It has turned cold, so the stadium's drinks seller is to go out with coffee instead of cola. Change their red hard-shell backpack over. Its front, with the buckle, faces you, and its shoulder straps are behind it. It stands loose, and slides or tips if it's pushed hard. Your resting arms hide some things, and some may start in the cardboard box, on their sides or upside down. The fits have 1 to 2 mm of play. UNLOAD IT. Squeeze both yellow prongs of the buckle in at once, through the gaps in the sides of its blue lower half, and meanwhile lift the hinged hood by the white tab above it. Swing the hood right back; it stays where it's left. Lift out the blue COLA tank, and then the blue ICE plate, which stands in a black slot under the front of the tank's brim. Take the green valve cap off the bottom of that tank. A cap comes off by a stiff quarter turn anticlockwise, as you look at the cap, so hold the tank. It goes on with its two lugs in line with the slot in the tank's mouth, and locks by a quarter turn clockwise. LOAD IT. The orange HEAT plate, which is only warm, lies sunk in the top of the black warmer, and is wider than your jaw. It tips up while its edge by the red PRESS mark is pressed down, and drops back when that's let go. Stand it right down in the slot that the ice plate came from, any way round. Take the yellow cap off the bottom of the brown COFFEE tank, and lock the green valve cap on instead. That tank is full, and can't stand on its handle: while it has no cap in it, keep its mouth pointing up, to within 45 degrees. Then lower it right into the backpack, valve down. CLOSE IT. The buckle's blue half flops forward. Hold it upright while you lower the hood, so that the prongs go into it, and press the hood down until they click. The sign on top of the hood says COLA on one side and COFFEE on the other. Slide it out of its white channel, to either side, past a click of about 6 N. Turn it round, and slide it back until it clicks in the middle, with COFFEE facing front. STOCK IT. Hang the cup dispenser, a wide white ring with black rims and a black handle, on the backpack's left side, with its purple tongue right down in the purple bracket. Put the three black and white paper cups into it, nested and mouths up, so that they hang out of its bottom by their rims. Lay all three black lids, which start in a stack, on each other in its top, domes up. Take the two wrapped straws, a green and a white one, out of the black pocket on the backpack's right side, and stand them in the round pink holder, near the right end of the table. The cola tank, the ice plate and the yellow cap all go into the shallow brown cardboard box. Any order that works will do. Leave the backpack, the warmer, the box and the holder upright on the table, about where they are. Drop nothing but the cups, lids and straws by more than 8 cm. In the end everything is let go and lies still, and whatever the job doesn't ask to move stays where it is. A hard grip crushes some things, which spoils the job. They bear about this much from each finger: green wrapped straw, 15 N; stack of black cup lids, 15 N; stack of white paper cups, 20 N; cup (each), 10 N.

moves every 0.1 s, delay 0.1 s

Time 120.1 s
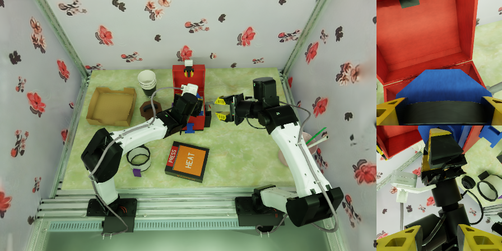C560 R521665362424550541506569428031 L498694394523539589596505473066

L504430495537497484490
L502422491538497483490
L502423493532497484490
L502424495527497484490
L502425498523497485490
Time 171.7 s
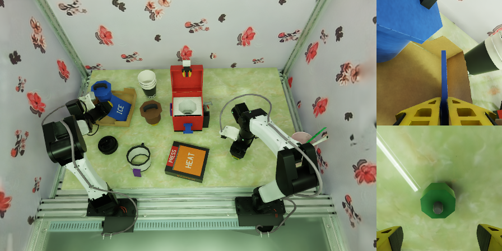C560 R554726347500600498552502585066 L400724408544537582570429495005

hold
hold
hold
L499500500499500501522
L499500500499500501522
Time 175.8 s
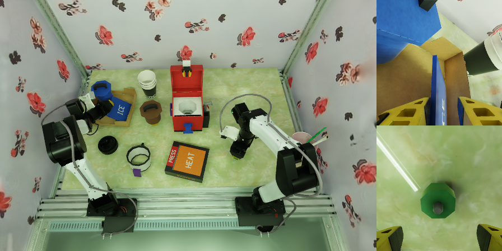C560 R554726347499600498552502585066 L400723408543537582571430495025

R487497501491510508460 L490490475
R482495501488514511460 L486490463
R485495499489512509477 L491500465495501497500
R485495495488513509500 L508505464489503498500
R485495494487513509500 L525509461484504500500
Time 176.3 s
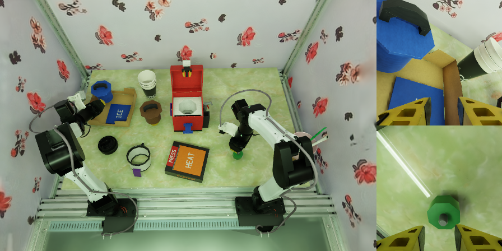C560 R549726349488599490561516578025 L394713400539535585575434493025

R485495495486513509500 L531509457481504501500
R485494495486513509500 L539512462480504503500
R485494494486514509500 L545521468477505503500
R484493494486514509500 L549530470474504503500
R487494494488511507500 L536534474476502502500
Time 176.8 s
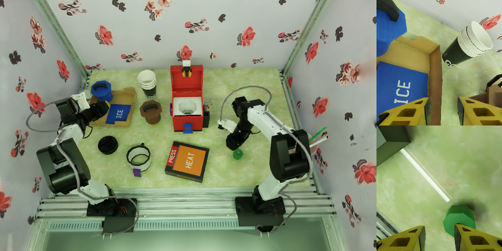C560 R544725349477595482568530567025 L408707393541546579579439493025

R487494494488511507500 L533530473477502504533
R487494494487511508500 L532527473478502506533
R485494495486513509500 L540523472478503508516
R488494496488510507500 L531519476482503506500
R487494496488511507500 L527516476482502508500
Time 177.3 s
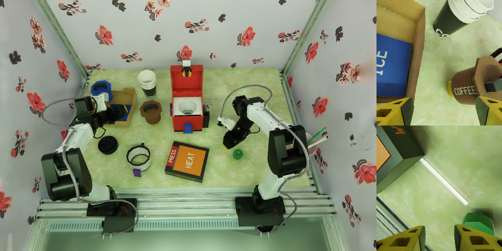C560 R540724349465591475572542556025 L424711385542562566584446497058

R486493496487511508500 L526514475482501509500
R484493496485513509500 L533512472481502511500
R487493496487510508500 L525510476484501508500
R487493495487511508500 L521513474484500509500
R486492496487511509500 L521515471482499510500
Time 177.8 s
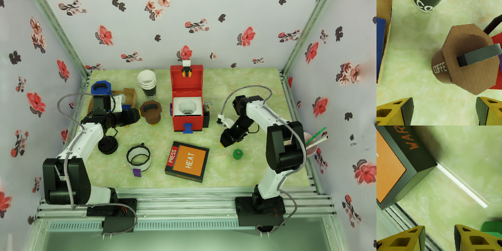C560 R535723349455584472573554543025 L436711379538573556590456496058

R484492496485513509500 L529515467481501512500
R483492497484513510500 L532513465481502513500
R482491497484514510500 L528515464482501514500
R482491498484514511500 L525518463481501515500
R486492498487511508500 L512518470484498512500
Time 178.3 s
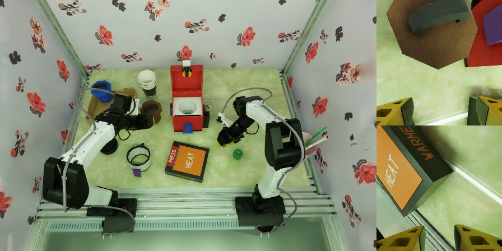C560 R531722349443576469571564528025 L452711370535583544594466491058

R486493498487511508500 L511521471484498513500
R485493499487511509500 L513525469484499515500
R484494499486512510500 L522527464483502517500
R487496499488510509500 L515525470484501515500
R487497499488511509500 L510525470486500516500
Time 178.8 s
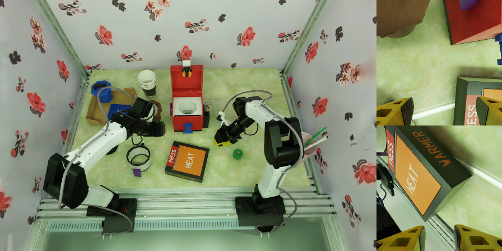C560 R526720349434568468568572513025 L464713361529589535595475485058

R485498500487512509500 L509525468487500518500
R484499500486512510500 L514525464488502519500
R486499501488510509500 L510524469489501517500
R487499501489509508500 L502522472491499516500
R488499501491508507500 L496520476493498516500
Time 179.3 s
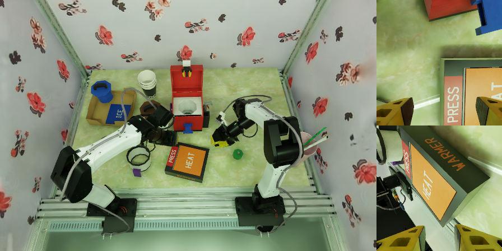C560 R523719349425559469562578499025 L473716353522593529596484479058

R489499500491508507500 L497518476494499515500
R490499500492507507500 L497518478494500515500
R491499500493506506500 L494518482495499514500
R491498500494505506500 L492517484495498514500
R492498500494504505500 L491517486495498514500
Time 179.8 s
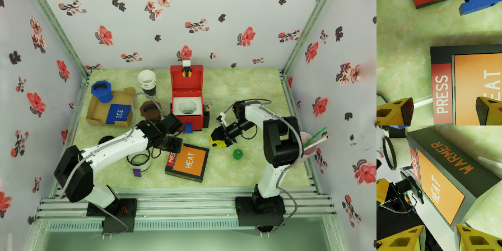C560 R520719349421554471558581490025 L478716347519594529596489474058

R492498500495504505500 L490517486495498514500
R493498500495503505500 L490517486495498513500
R493499499495503504500 L490516486495498513500
R494499499495503504500 L489516488495498513500
R494499498496502503500 L487516490494497513500
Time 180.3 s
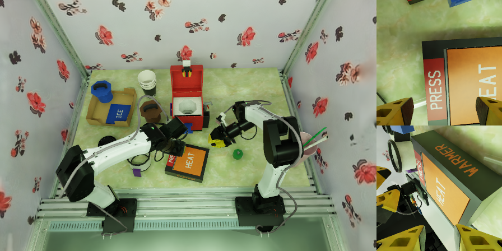C560 R519718350418551473556582485025 L480717344517594529596491472058

R495499498496502503500 L485516492494497512500
R495499498497501503500 L484515493495497512500
R496499498497501503500 L484515493495497512500
R496499498497501503500 L484515493495497512500
R497499499497501502500 L486513492495498510500
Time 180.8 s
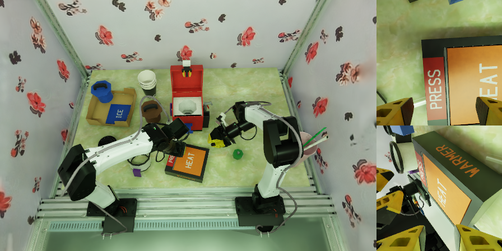C560 R519718350417550473555582484025 L480718344513595528596495473058

R498500499 L489509493496498507500
L492504495498499504500
L496502497
R499502499 L498501498
hold
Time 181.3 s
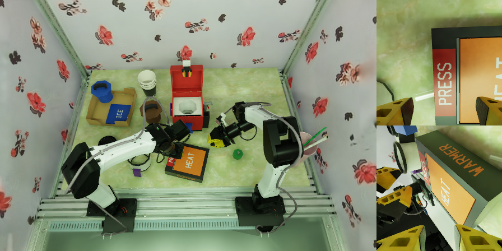C560 R519718350417548473553583482025 L477720343507596526597500475058

hold
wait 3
L501507500
L501514499
L501523498
L501529498
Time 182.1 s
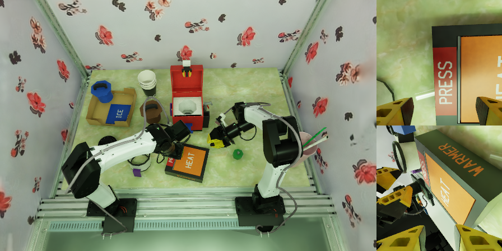C560 R518718350417548473554582482025 L477722342506597525597500475058

L502529499
L504521501502499498500
L505517502503499498500
L505515503503499498500
L503516502
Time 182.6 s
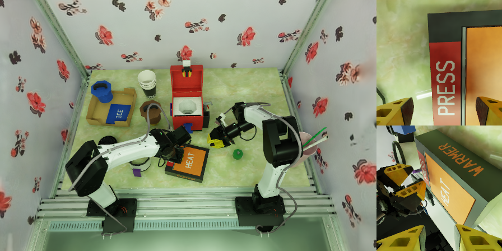C560 R518718350417548473554582482025 L477730341505597525597501475058

L501515502
L500514501
L501514502
L500515501
L500514501
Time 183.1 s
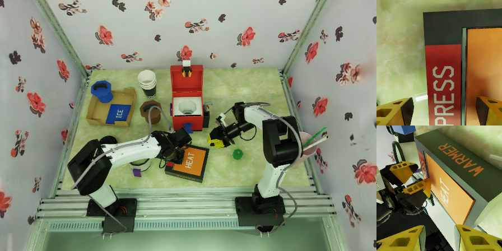C560 R518718350417548473554582482025 L477732342505597526597501475058

L500512500
L500510500
L499509500
L499509500
L499508500
